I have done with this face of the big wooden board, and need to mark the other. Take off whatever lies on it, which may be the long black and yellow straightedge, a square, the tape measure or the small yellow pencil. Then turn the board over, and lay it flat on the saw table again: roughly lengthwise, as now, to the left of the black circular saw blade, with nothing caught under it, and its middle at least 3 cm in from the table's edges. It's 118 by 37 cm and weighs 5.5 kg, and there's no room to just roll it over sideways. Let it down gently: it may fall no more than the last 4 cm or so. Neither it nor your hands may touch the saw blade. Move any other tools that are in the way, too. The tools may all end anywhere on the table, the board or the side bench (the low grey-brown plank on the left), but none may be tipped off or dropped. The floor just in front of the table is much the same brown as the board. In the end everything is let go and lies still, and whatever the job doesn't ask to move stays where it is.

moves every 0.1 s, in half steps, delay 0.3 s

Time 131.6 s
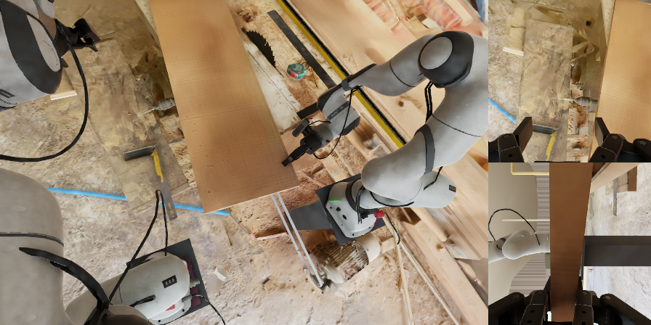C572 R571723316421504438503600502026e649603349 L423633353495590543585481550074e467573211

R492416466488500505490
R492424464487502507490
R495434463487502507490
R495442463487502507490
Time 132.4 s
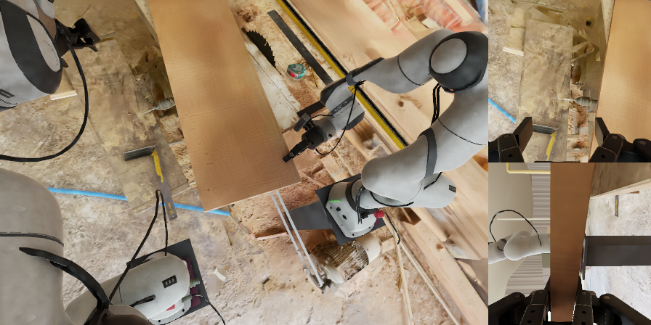C572 R571717318422507438505600504025e647595343 L423633353495590543585481550074e467573211

R495448461487502508514
R496450459487502508506
R496450459487502508516
R498452460487502508509
R498454460487504508518
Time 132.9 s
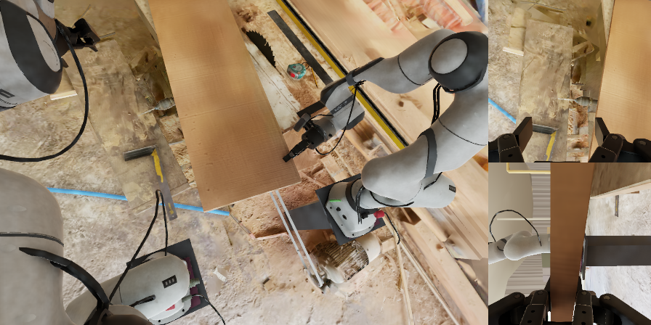C572 R571716318422507438505600504029e647595342 L423633353495590543585481550074e467573211

R500456460487504508511
R500458458487504508519
R500458458487504507511
R500460458487504507521
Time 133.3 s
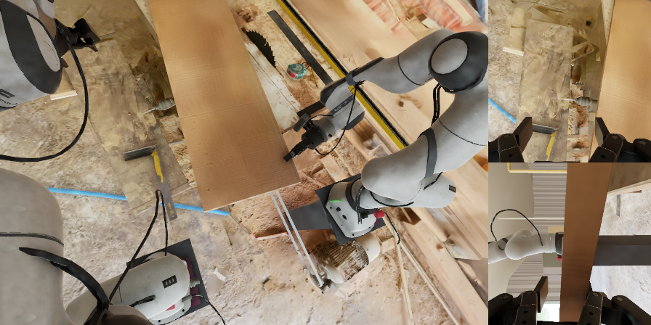C572 R570716317422506437505600504048e647595342 L423633353495590543585481550074e467573211

R502460459487504507513
R503460457487504507523
R503462457487504507515
R503462457487502507511
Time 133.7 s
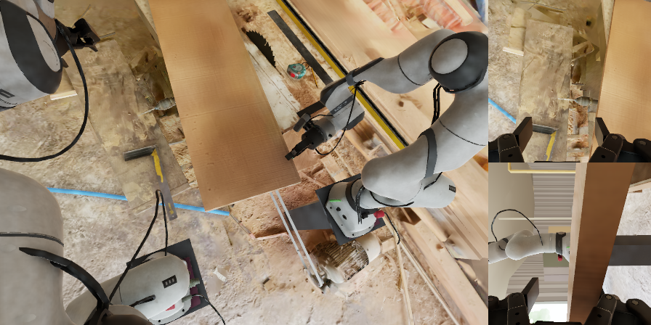C572 R570716317422506437505600503069e647595342 L423633353495590543585481550074e467573211

R503462457487502507505
R503462457487502507500
R503462457487502507500
R503462457487502507500
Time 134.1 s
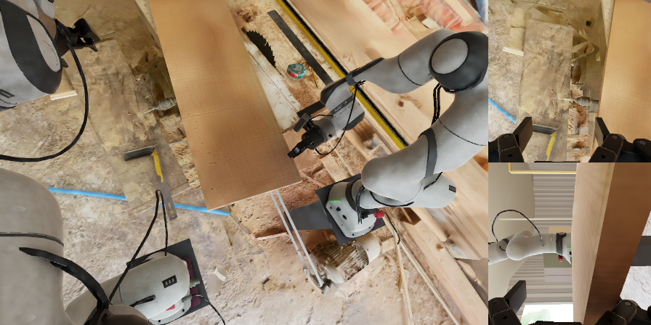C572 R570716317422506438505600503088e647595342 L423633353495590543585481550074e467573211

R503462457487502507500
R503462457487502507500
R503464457487502507500
R503464457487502507500
R503464457487502507500
R503464457487502507500
R503464457487502507500
R503464457487502507500
R500500500500500500500
hold
R501500498
R499492491
R497490482494498505500
R498486474492498506500
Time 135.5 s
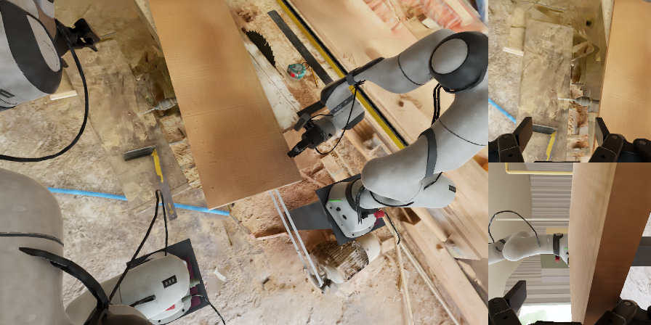C572 R571717319422508438506600505088e647595342 L423633353495590543585481550074e467573211

R492472472489498507500
R494474471489498507500
R495476469489498507500
R495478469489498507500
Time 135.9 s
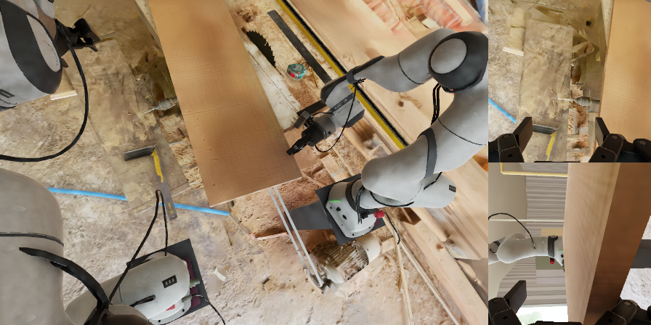C572 R571719322422511439508599508088e647595343 L423633353495590543585481550074e467573211

R497480470489498507500
R497480470489498507500
R497482468489498507500
R497484468489498507500
R499484468489498507500
R499484468491498508500
R499482468491498508500
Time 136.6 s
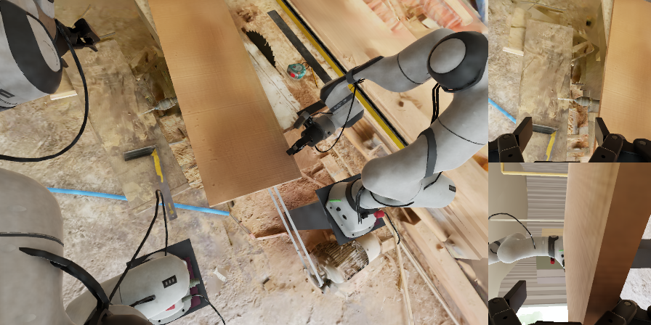C572 R571719322422510439508599507088e647596343 L423633353495590543585481550074e467573211

R499482468492498506500
R499482468492498506500
R503484463492498506500
R507486456492498506500
R512490447492498506500
R517496438492498506500
R522504429492498506500
R529512421490498505500
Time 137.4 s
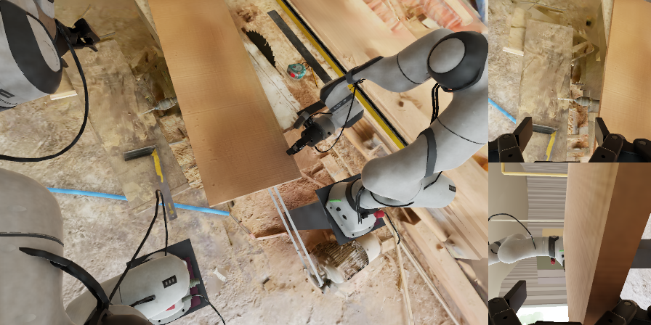C572 R571720322421510439507599507088e647596344 L423633353495590543585481550074e467573211

R536518417489498503500
R546524414487498500500
R560526414486496498500
R573530414487496496500
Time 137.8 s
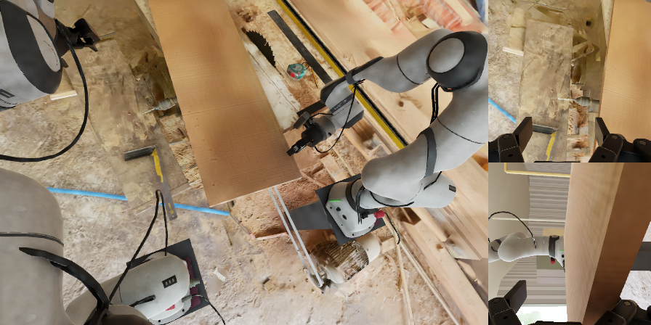C572 R571720321421509439505599509088e647597344 L423633353495590543585481550074e467573211

R584532419489496495500
R585534424490496493500
R577536428492496493500
R568538431492496491500
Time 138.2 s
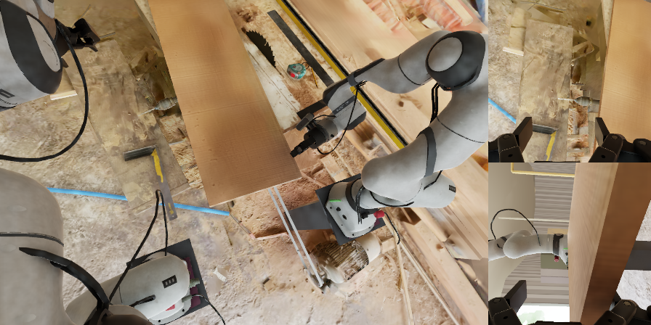C572 R575719320421506439502600507088e649598345 L423633353495590543585481550074e467573211

R557540430493496489500
R551540432495496490500
R547538431495494490500
R546538433495494490500
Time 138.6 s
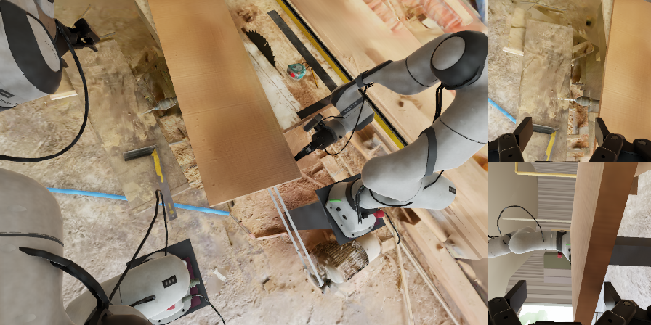C572 R582718320420504440500600506088e652598344 L423633353495590543585481550074e467573211

R546538435495494490500
R543536436495494490500
R539536437495496490500
R532536437495496490500
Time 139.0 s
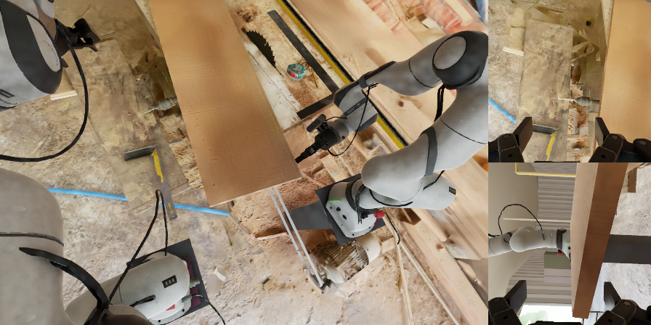C572 R586719319420504440501600505088e654598344 L423633353495590543585481550074e467573211

R529536436495494490500
R527536435495494490500
R527536435495494490500
R520536443497496491500
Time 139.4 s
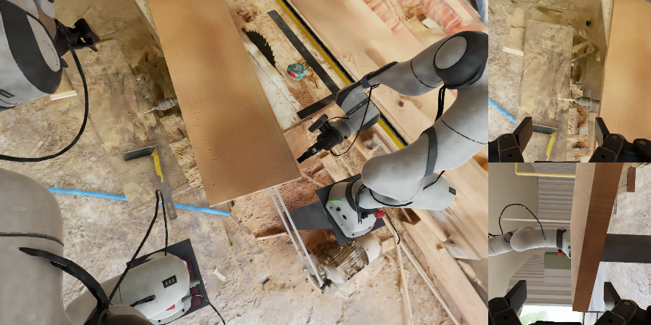C572 R588719320420504440501600505088e655598344 L423633353495590543585481550074e467573211

R513538458499498491500
R507532477502500494500
R504524493
R503514503
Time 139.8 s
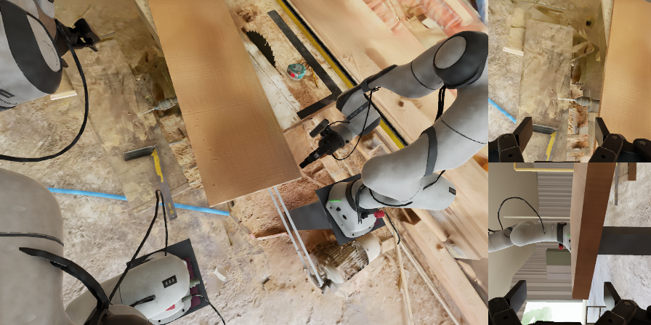C572 R590720313422503438502600502088e655598344 L423633353495590543585481550074e467573211

R502508507
R502502507
R500500506
R500498506
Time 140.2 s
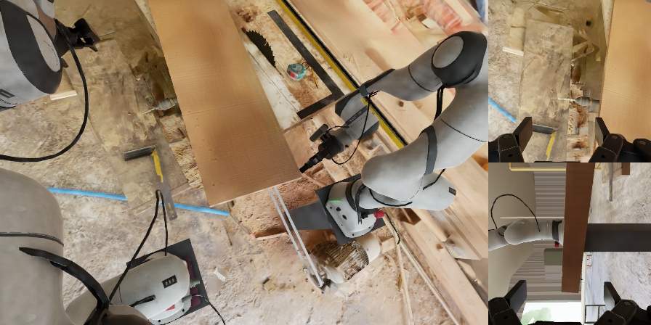C572 R591723311422505438504600503088e656600346 L423633353495590543585481550074e467573211

R499498504
hold
hold
hold
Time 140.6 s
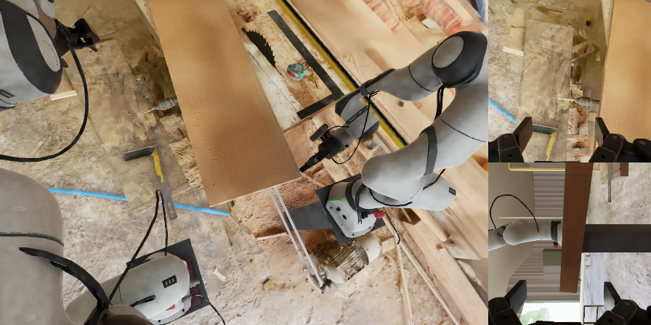C572 R591724311422505438504600503088e656600346 L423633353495590543585481550074e467573211

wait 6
R512484510502498492500
R525472520506498487500
R539442529513498477500
R546414533516498467500
R545386529521500460500
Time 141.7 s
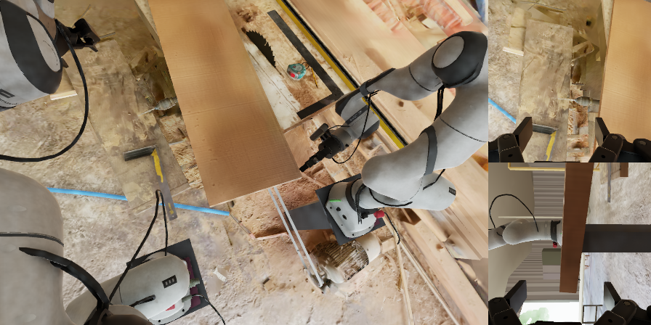C572 R591723312422506438505600505088e656598344 L423633353495590543585481550074e467573211

R541370523524500455500
R537364516528500452500
R536364520533500449500
R526402517530502459500
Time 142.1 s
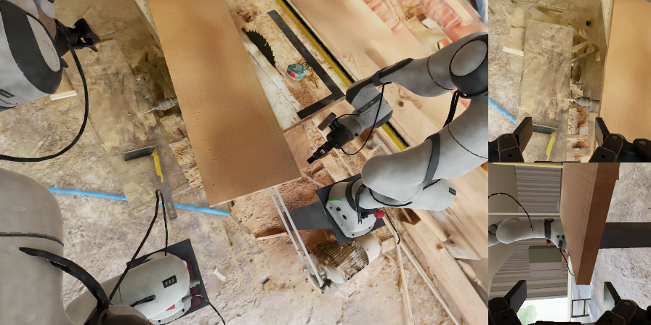C572 R596713318425519437515598511088e651586328 L423633353495590543585481550074e467573211

R517438514527502468500
R508468502517504480500
R501490490505502489500
R499502489500502494500
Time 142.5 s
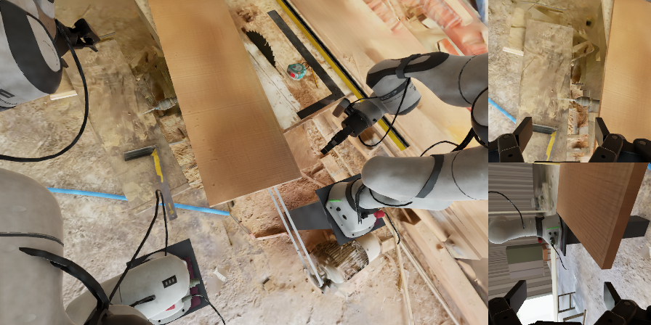C572 R601697321431537438531593521088e641573297 L423633353495590543585481550074e467573211

R498504493497502497500
R499502497
hold
R499500504
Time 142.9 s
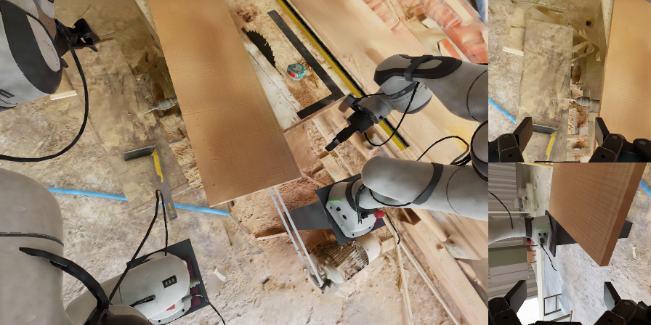C572 R602694321433545441536589527088e637573283 L423633353495590543585481550074e467573211

R499500504
R499500504
R498500506
R498500506
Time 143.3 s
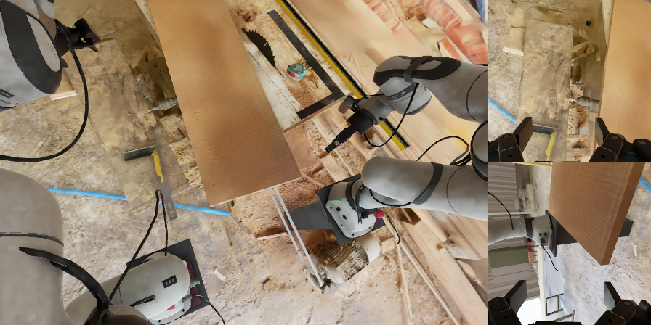C572 R602694320433545441537589525088e637573283 L423633353495590543585481550074e467573211

R498500506
R500500506
R498500506
R499500504
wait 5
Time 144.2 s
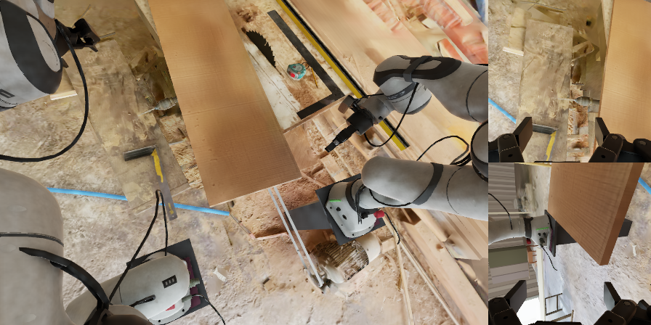C572 R602694321433545441538589526088e637573283 L423633353495590543585481550074e467573211

hold
hold
hold
hold
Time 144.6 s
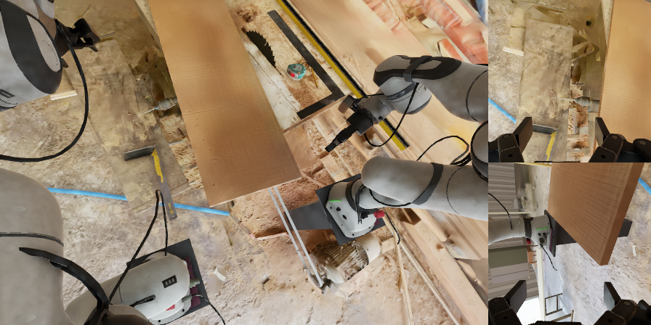C572 R602694321433545441538589526088e637573283 L423633353495590543585481550074e467573211

hold
hold
hold
hold
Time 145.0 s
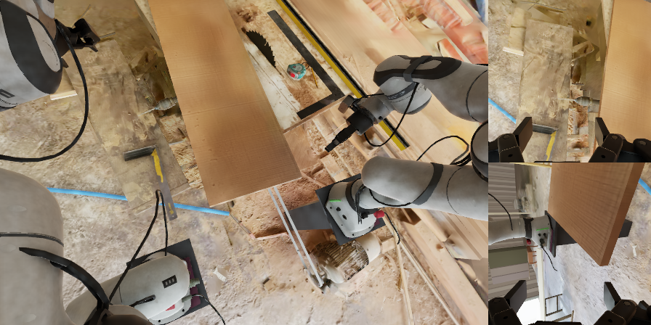C572 R601694321433545441537589526088e637573283 L423633353495590543585481550074e467573211

done
